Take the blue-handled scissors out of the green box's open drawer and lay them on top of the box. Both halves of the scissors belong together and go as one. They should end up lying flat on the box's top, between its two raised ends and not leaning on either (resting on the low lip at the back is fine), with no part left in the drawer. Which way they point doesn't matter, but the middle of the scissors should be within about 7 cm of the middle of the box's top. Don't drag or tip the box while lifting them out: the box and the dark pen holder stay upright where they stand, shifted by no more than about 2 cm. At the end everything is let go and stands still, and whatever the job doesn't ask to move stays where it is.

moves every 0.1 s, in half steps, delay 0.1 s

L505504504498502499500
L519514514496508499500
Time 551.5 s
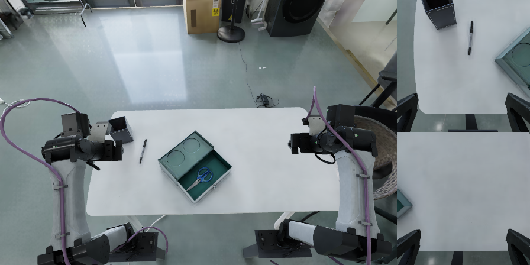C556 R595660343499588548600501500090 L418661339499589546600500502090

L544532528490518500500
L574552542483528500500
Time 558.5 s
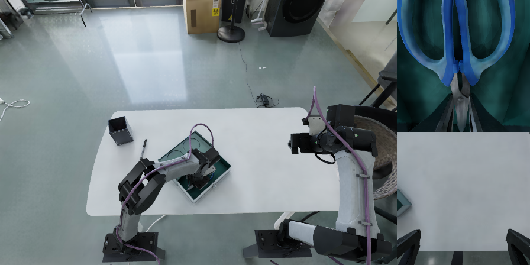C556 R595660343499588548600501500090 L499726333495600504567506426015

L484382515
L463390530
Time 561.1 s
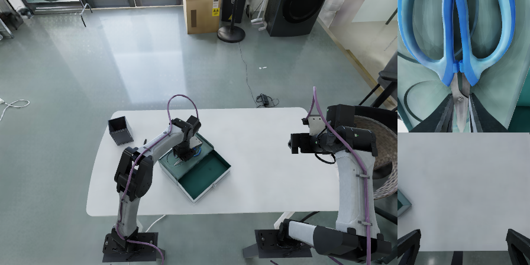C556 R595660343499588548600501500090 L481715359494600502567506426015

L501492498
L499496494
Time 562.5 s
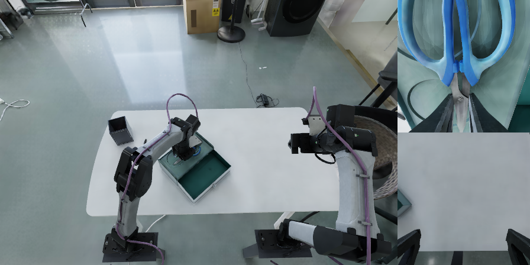C556 R595660343499588548600501500090 L481715359495600502567505426015

L503510502503500500522
L502506504503500500518
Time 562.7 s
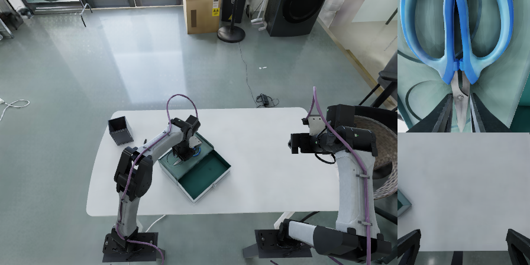C556 R595660343499588548600501500090 L481715359495600502567505426026

L502504504
L503504502
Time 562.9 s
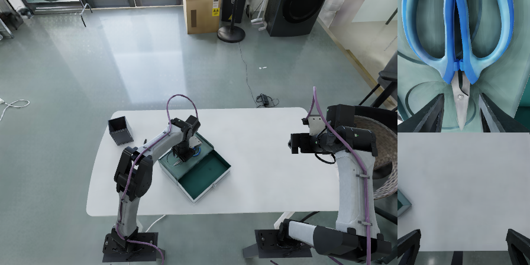C556 R595660343499588548600501500090 L481715359495600502567505426035

L502504501
L502494501
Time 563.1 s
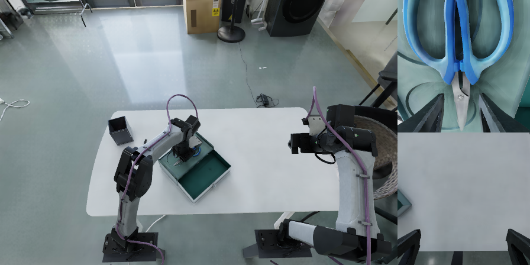C556 R595660343499588548600501500090 L481716359495600502567505426035

L500482500
L496456495502500501521
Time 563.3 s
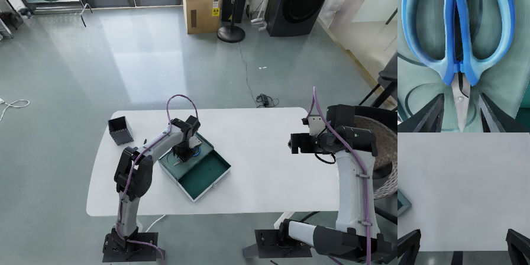C556 R595660343499588548600501500090 L481716359495600502567505426035

L492432487500500500521
L483408473503500500540
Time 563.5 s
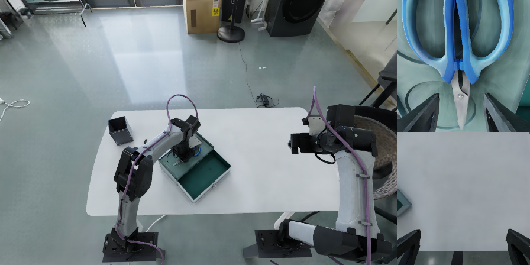C556 R595660343499588548600501500090 L481715359495600502567505426050

L472392457503500500534
L466396442503500500519
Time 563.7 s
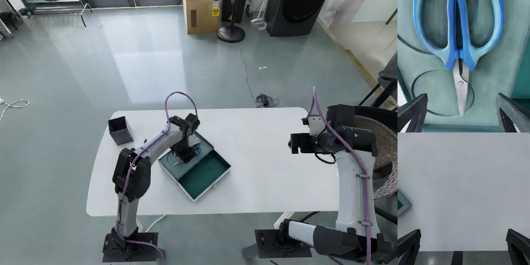C556 R595660343499588548600501500090 L480709357495600502567505426078

L461410434
L465442439
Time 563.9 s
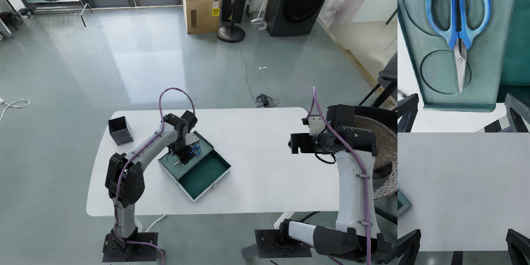C556 R595660343499588548600501500090 L478700354497600505567506426089

L469468447494500505500
L478488466494500505500
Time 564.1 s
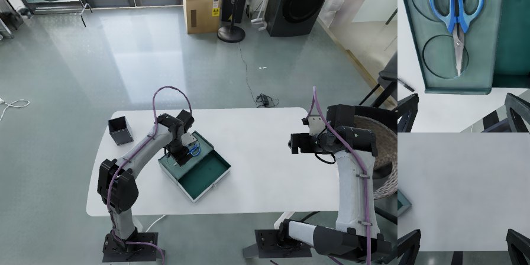C556 R595660343499588548600501500090 L476695350497600506567506426089

L485494479495500504500
L489494487
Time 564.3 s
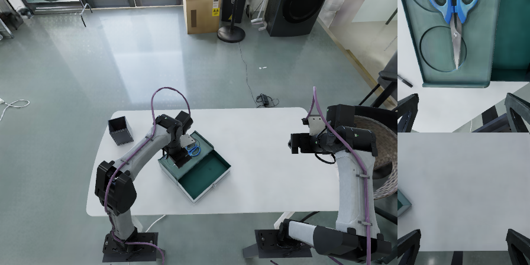C556 R595660343499588548600501500090 L475695348496600504567506426089

L493492490
L496492489
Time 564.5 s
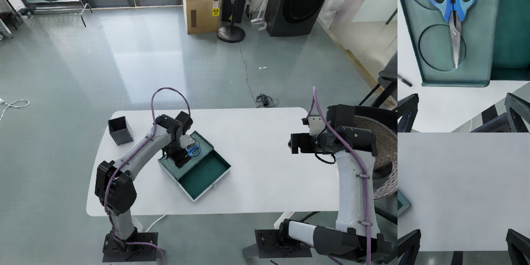C556 R595660343499588548600501500090 L474695348496600504567506426089

L496492489
L496492492
L496494495
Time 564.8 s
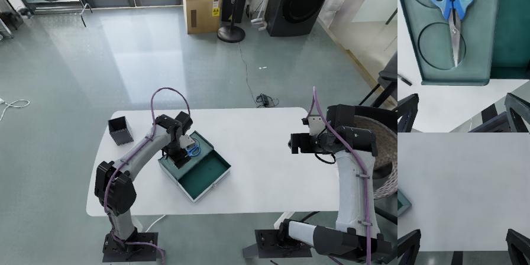C556 R595660343499588548600501500090 L474695347496600503567505426089

L497498498
hold
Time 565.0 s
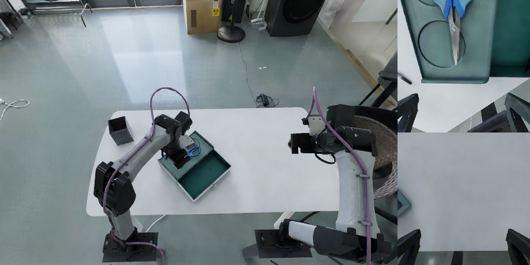C556 R595660343499588548600501500090 L474694347495600503567505426089

hold
hold
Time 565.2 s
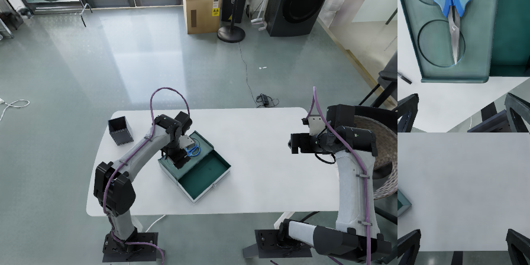C556 R595660343499588548600501500090 L474694347495600503567505426089

hold
hold
